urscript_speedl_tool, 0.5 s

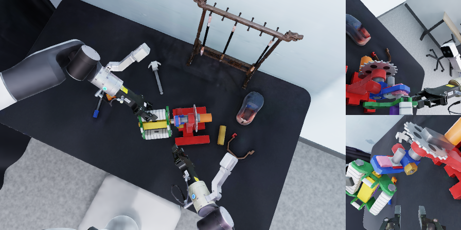R 19 848 86, -36 45 82, 55 81 -21, 28. L -63 785 195, 74 51 -44, 3 -68 -73, 20. Camera 1029, 0 97 24, 100 0 0

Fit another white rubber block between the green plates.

speedl(in_tool([0.000, 0.000, 0.000, 0.00, 0.00, 0.00]), a=5) # right
rq_move(151) # right
speedl(in_tool([0.003, -0.014, -0.002, 0.26, 0.01, 0.23]), a=5) # left
rq_move(255) # left
